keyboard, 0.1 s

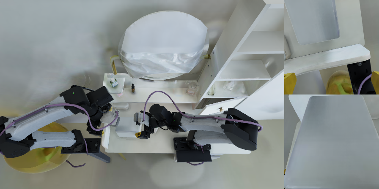R -32 785 253, -82 57 1, 2 2 100, 85. L -183 688 241, 19 98 -4, -21 0 -98, 93. Camera 878, -1 87 50, 100 1 0

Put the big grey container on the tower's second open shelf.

R> r1 x21
